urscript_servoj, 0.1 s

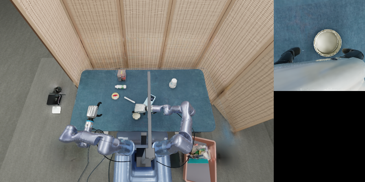R joints 67 -91 14 -74 -129 25 18, 329 36 71, -16 5 -99, 12 99 3, 89, tips -2 80 135, -9 153 141, -21 78 98, -34 85 78, -49 82 69. L joints -16 -67 15 -97 81 100 7, 315 366 200, 47 -40 -79, 86 1 51, 89, tips -11 74 138, -1 150 141, 12 80 93, 28 85 80, 45 83 72. Camera -127 32 1411, 46 2 -89, 2 -100 -1
servoj([1.1661, -1.5898, 0.2516, -1.2889, -2.2454, 0.4334, 0.3120]) # right
rq_move(24) # right
set_thumb([-0.002, 0.080, 0.135]) # right
set_index([-0.009, 0.153, 0.141]) # right
set_middle([-0.021, 0.078, 0.098]) # right
set_ring([-0.034, 0.085, 0.078]) # right
set_little([-0.049, 0.082, 0.069]) # right
servoj([-0.2865, -1.1725, 0.2641, -1.6910, 1.4207, 1.7431, 0.1158]) # left
rq_move(19) # left
set_thumb([-0.011, 0.074, 0.138]) # left
set_index([-0.001, 0.150, 0.141]) # left
set_middle([0.012, 0.080, 0.093]) # left
set_ring([0.028, 0.085, 0.080]) # left
set_little([0.045, 0.083, 0.072]) # left

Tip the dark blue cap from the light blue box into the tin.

servoj([1.0526, -1.4362, 0.2940, -1.4248, -2.1957, 0.4612, 0.3198]) # right
rq_move(4) # right
set_thumb([-0.002, 0.081, 0.135]) # right
rq_move(0) # left
